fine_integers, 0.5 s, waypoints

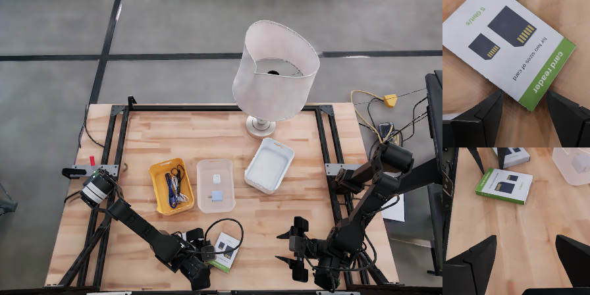R -230 -183 100, 10 75 -65, 99 -16 -3, 55. L -262 51 17, -1 -49 -87, -98 -17 11, 40. Camera -313 4 1036, 43 0 -90, 0 -100 0
-23000,-18275,10009,-18664,-15723,-8259,5482,-26176,5065,1695,20913,-17107,4418,4012

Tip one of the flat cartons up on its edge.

-27571,-7902,3362,-22187,-13007,-8933,5554,-23201,5270,3612,19218,-17401,6026,0
